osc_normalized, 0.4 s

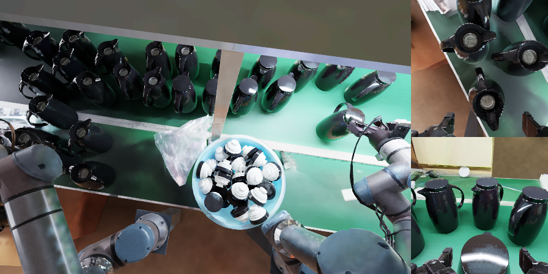R 561 -459 242, 78 8 -62, 9 -100 -1, 88. L 198 602 335, 1 -1 -100, 89 -46 1, 87. Camera 199 93 1001, 25 4 -97, 15 -99 0

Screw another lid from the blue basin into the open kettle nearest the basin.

[0.004, -0.003, -0.001, 0.000, 0.000, 0.000, -1.00, 0.000, 0.000, 0.000, 0.000, 0.000, 0.000, -1.00]
